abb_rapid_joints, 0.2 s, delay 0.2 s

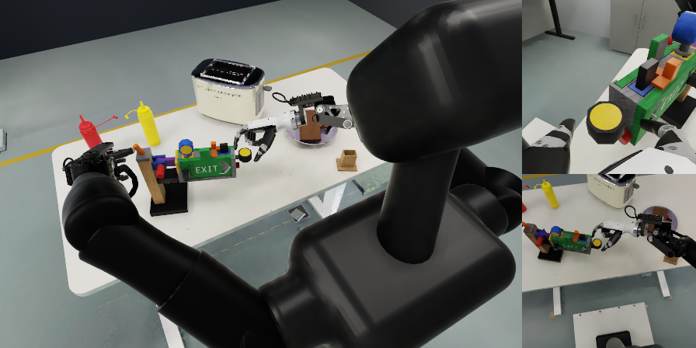R joints 70 -18 19 52 -61 25 16, 477 11 167, -39 84 -38, 90 43 2, 62, tips -21 103 188, -19 181 202, -34 117 152, -55 123 145, -76 129 139. L joints -114 38 63 -68 -46 -6 7, 576 283 224, 50 -84 -19, 68 52 -51, 0, tips 21 144 170, 22 181 181, 30 145 130, 52 150 125, 74 154 119. Camera -105 274 811, 58 -31 -75, -47 -88 0
T_ROB_R: MoveAbsJ [70.2,-18.0,19.0,52.0,-61.4,25.5,15.7], vmax, fine, tool0;
T_ROB_R: g_MoveTo 62.0;
T_ROB_R: Set_thumb [-21.1,102.9,188.1];
T_ROB_R: Set_index [-19.1,180.9,201.6];
T_ROB_R: Set_middle [-33.8,117.4,151.8];
T_ROB_R: Set_ring [-54.9,123.2,145.2];
T_ROB_R: Set_little [-76.0,129.3,139.4];
T_ROB_L: MoveAbsJ [-114.3,37.9,63.2,-68.1,-45.8,-5.7,7.1], vmax, fine, tool0;
T_ROB_L: g_MoveTo 0.1;
T_ROB_L: Set_thumb [21.3,143.9,169.9];
T_ROB_L: Set_index [22.4,181.3,180.5];
T_ROB_L: Set_middle [30.3,145.3,130.4];
T_ROB_L: Set_ring [52.2,150.1,124.8];
T_ROB_L: Set_little [73.6,154.0,119.1];

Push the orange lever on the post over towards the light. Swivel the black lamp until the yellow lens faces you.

T_ROB_R: MoveAbsJ [70.1,-17.8,19.0,52.3,-61.4,25.2,15.5], vmax, fine, tool0;
T_ROB_R: g_MoveTo 59.0;
T_ROB_R: Set_index [-19.1,181.0,201.6];
T_ROB_L: MoveAbsJ [-117.1,37.2,62.8,-73.8,-46.5,-1.5,5.6], vmax, fine, tool0;
T_ROB_L: g_MoveTo 0.0;
T_ROB_L: Set_index [22.4,181.1,180.5];
T_ROB_L: Set_little [73.5,154.0,119.0];
